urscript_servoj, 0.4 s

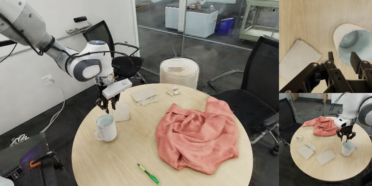R joints 11 20 0 -127 1 145 -90, 529 110 171, -3 0 -100, -98 -18 3, 36. Camera 342 -535 745, 39 70 -60, 83 -54 -9
servoj([0.1965, 0.3521, 0.0040, -2.2224, 0.0088, 2.5371, -1.5765])
rq_move(152)

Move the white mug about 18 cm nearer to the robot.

servoj([0.1939, 0.4252, 0.0040, -2.2173, 0.0073, 2.6070, -1.5782])
rq_move(150)
